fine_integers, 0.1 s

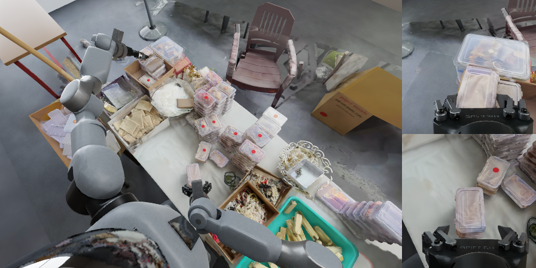R 225 123 144, 28 41 -87, 81 -58 -1, 88. L 505 881 247, 66 21 -72, 30 -95 0, 70. Camera 131 -9 1067, 29 30 -91, 72 -69 0
22539,12288,14385,-25081,-12840,-6620,8797,50522,88115,24733,-27767,-4300,-11201,7043

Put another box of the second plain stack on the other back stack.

22791,12649,14370,-25066,-12939,-6713,8762,50635,88569,24794,-27734,-4386,-11199,5237
